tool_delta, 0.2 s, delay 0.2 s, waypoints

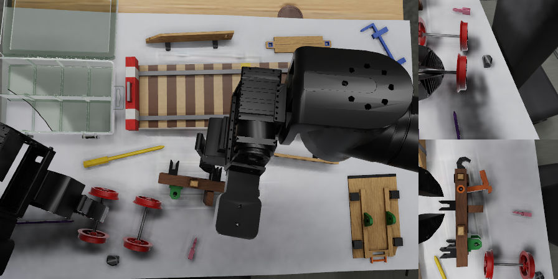R 77 606 -3, -3 97 -23, -99 0 15, 22. L -132 661 -85, 41 84 -37, -84 50 21, 5. Camera 699, 9 99 7, 100 -9 0

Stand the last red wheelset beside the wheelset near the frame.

R500500500500501500501 L497503509501501501495
